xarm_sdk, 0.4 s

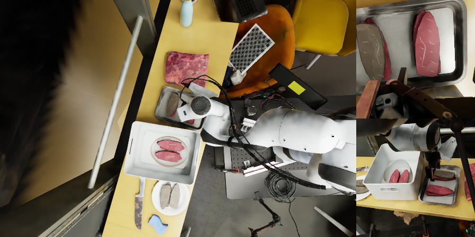R 518 -214 157, -2 -2 -100, -90 44 1, 89. Camera 603 -141 1175, 0 -3 -100, -100 2 0
arm.set_servo_cartesian([518.4, -213.7, 157.0, 179.5, -1.6, -115.8])
arm.set_gripper_position(850)

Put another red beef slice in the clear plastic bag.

arm.set_servo_cartesian([522.3, -218.2, 52.9, 179.8, -0.1, -115.3])
arm.set_gripper_position(849)
